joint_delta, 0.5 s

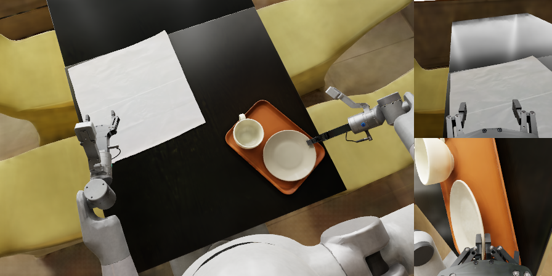R joints 3 75 -33 -63 59 44 77, 271 -412 49, 9 77 -63, 10 -63 -77, 5. L joints -1 12 4 -101 -11 26 -5, 568 204 162, 95 -17 -26, -18 -98 -2, 70. Camera 157 15 1009, 26 -10 -96, -37 -93 0

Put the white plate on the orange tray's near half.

R560483431547488483510514
